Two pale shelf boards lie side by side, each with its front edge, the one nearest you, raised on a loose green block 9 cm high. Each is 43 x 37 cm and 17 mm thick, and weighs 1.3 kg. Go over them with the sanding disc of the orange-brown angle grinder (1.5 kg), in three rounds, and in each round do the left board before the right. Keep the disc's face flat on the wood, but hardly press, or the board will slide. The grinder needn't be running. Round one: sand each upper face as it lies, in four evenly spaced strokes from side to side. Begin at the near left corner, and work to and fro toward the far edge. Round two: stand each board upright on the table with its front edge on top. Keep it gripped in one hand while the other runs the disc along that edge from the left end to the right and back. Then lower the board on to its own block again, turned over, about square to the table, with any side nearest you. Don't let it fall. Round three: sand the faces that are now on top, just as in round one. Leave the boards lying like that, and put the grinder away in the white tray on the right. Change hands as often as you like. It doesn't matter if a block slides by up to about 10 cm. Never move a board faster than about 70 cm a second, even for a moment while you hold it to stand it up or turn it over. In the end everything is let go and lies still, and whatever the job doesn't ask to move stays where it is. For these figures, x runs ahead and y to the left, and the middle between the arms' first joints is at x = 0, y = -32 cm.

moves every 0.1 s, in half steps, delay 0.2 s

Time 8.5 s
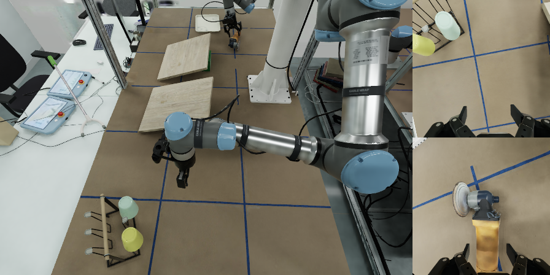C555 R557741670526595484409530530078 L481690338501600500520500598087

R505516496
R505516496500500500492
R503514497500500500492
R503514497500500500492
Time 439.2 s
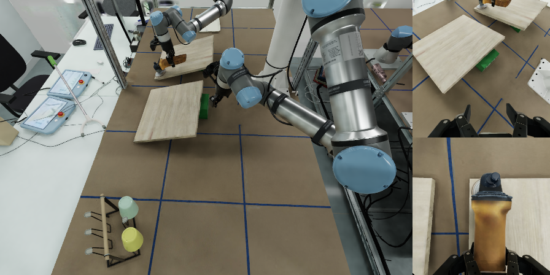C555 R443725559520598499505500600055 L515681427493595531575484564074

R492492494501500531490
R487492500502502541490
R486490502502502549490
R484490503503502551490
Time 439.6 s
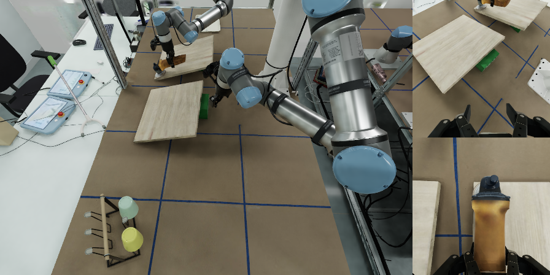C555 R442724558510599500505500600055 L515681427493595531575484564074

R486488502503502551490
R486488502501500546490
R488490502501500539490
R490488503501500531490
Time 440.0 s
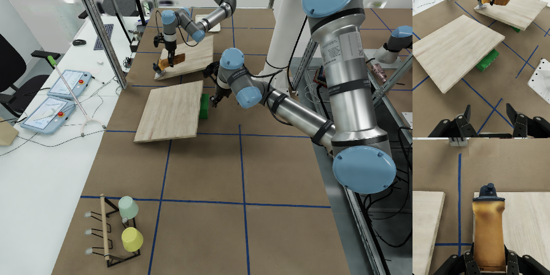C555 R440722558489599501505499600055 L515681427493595531575484564074

R492488502501500525490
R494484502501500516490
R494480502499500511490
R492476500500500506490
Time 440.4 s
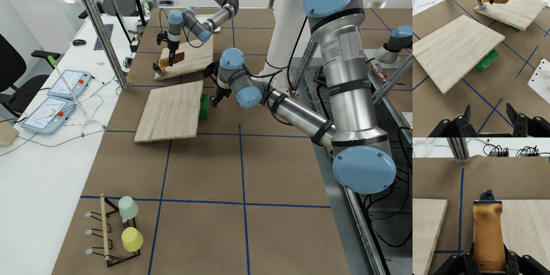C555 R438721558477597502505500600055 L515681427493595531575484564074

R492476500
R490474503
R489472503
R488468502
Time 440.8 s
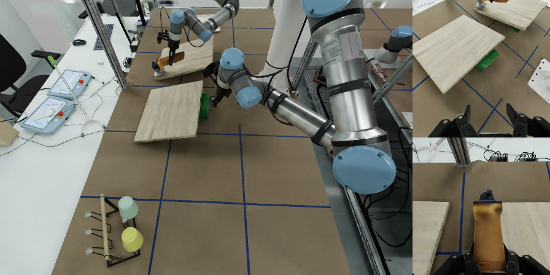C555 R438719558475597501505500600055 L515681427493595531575484564074

R489468499
R494468500499500504490
R498468499500500506490
R508464500500500513490
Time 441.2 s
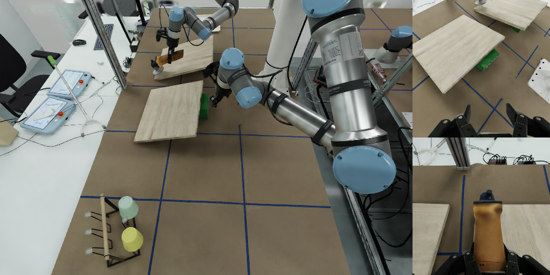C555 R437715558474597502505500600055 L515681427493595531575484564074

R515460500501500518490
R521460502502500522490
R527460500501500525490
R521468502502500520490
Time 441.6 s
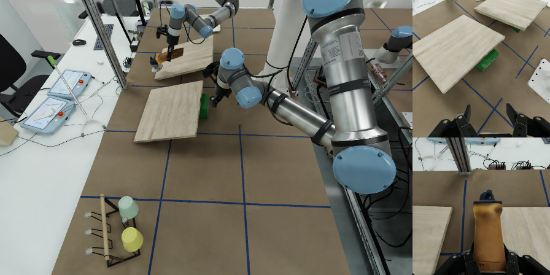C555 R437711558469595501505500600055 L515681427493595531575484564074

R515478502500500515490
R509488502500500508490
R505496503
R502498501
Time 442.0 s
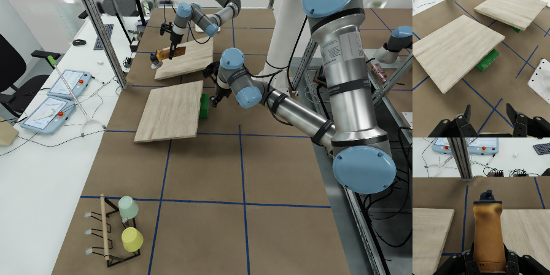C555 R439707558462592502505500600055 L515681427493595531575484564074

hold
hold
hold
hold
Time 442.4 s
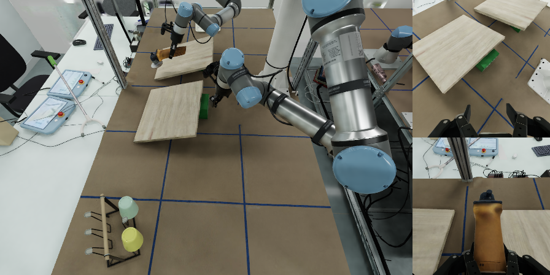C555 R440707558461592502505500600055 L515681427493595531575484564074

hold
R505496511501504502490
R510492520
R516488531502508501490
R519486534502508501490
R520486538503510503490
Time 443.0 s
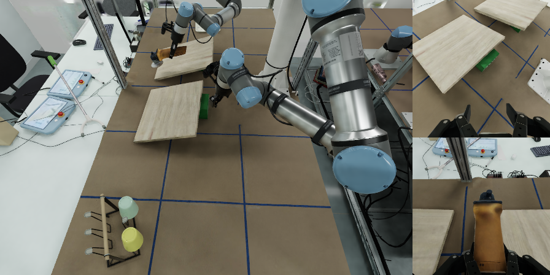C555 R440706559460592503506500600055 L515681427493595531575484564074

R519486542503510503490
R519488542503510503490
R520488544501510504490
R520488544501508504490
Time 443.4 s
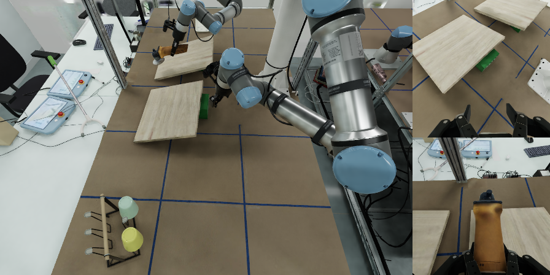C555 R443705564459591505510499599055 L515681427493595531575484564074

R518488545501508504490
R518488545503508503490
R518490545503508503490
R516492547503510503490
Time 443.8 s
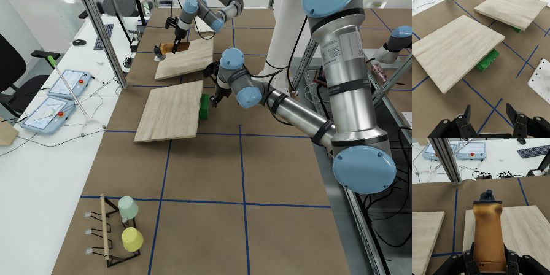C555 R445703569458591507514498599055 L515681427493595531575484564074

R516492547502510501490
R516494547501510502490
R516494547501508502490
R516492547501508504490
